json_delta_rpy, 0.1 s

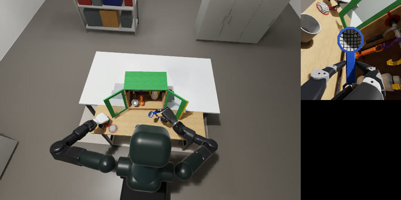R 415 -38 196, 34 83 -45, 66 13 74, 17, tips 21 74 203, 16 113 201, 3 69 135, -20 76 137, -43 84 138. L 335 367 35, -8 -15 -99, 89 -46 0, 36, tips 6 84 185, 10 141 181, 20 97 133, 42 104 129, 65 111 125. Camera -82 -16 1277, 49 2 -87, 9 -100 2

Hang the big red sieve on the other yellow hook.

{"right": {"position": {"x": 3.9, "y": -2.8, "z": -0.8}, "rotation": {"roll": -2.9, "pitch": -2.8, "yaw": -0.7}, "grip": 0.00}, "left": {"position": {"x": 0.3, "y": -0.2, "z": 0.9}, "rotation": {"roll": 0.0, "pitch": -0.1, "yaw": -0.1}, "grip": 0.38}}
